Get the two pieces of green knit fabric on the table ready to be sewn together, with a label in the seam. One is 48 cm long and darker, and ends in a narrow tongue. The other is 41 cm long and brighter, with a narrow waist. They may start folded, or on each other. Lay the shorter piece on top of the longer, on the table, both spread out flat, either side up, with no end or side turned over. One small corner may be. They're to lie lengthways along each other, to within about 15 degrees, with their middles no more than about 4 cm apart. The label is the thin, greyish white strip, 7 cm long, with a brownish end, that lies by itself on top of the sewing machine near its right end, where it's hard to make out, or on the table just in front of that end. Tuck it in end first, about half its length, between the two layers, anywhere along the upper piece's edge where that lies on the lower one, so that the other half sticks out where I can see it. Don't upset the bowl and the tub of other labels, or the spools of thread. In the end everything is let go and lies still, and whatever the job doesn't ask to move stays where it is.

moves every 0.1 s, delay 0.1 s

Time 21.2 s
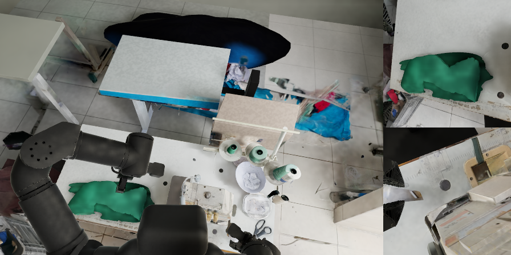C563 R549834271475595519558499582022e571725189 L423759326461592505492502400095e404643306

R501485502
R501485502
R501485502
R501488502
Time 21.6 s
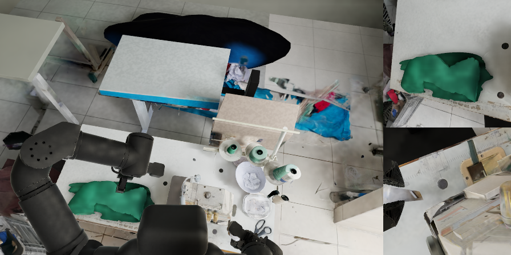C563 R549829272475595519558499582022e572723188 L423759326461592505492502400095e404643306

R501488502
R501487503
R501485504
R501485503
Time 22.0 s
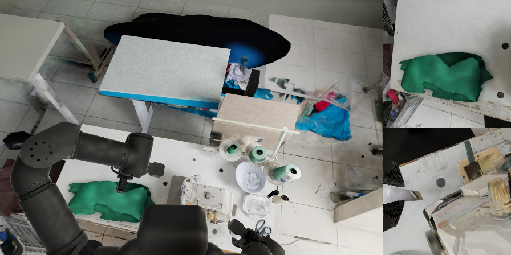C563 R550824273475595519558499582022e573722188 L423759326461592505492502400095e404643306

R501485504
R501485503
R501485504
R500489503
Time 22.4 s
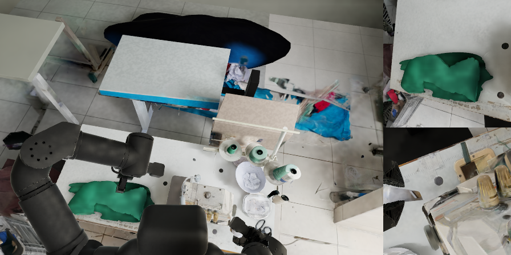C563 R550818275475595519558499582022e574721187 L423759326461592505492502400095e404643306

R501489504500499500500
R501487504500498501500
R502485506500497500500
R502485506500497500500
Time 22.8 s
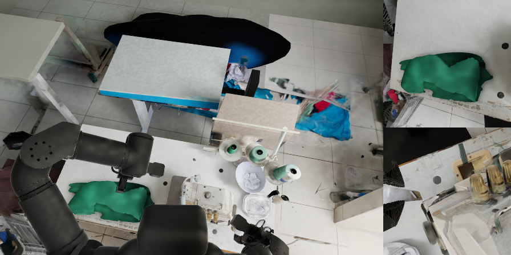C563 R551813276475595517556500583022e576721188 L423759326461592505492502400095e404643306

R501485508501497500500e503501503
R502486507500497500500e503501503
R501486507500497500500
R502488508
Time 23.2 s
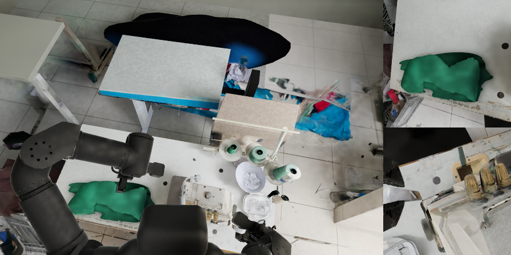C563 R552808278474595516553500585022e578720189 L423759326461592505492502400095e404643306

R502488507501498500500
R502486507501497500500
R502485508501497500500
R502485508501497500500
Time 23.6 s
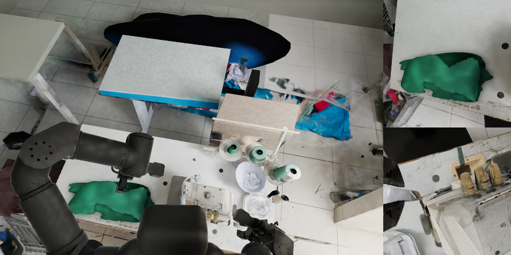C563 R553803281474595516550500586022e581720191 L423759326461592505492502400095e404643306

R502486508500497500500
R502486508500497500500
R502485509501497500500
R501488506
